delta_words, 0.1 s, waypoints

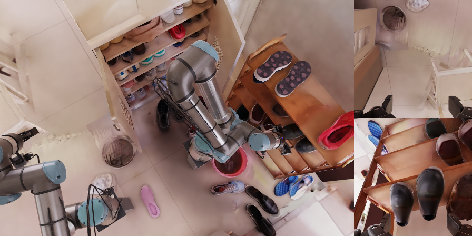R 556 1240 281, 72 67 20, -24 -3 97, 87. L -620 993 233, -24 88 40, -86 0 -51, 87. Camera 1979, 0 95 30, 100 0 0

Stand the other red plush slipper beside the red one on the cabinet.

R right 51 up 57 near 13 tipaway 4 ccw 9 tipleft 3 open 1 L open 1
